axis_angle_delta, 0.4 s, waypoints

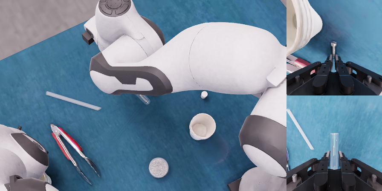R 498 2 123, -4 9 -100, 33 -94 -9, 19. L 394 317 27, 2 -11 -99, 71 71 -6, 5. Camera 128 83 1112, 25 -12 -96, -42 -91 0

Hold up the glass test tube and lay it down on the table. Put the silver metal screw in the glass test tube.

right position: -2.1 -2.0 2.0; rotation: 0.06 0.27 -0.96 47.9; gripper: 0.0
left position: -1.1 -4.1 8.7; rotation: -0.31 0.05 -0.95 15.0; gripper: 0.0
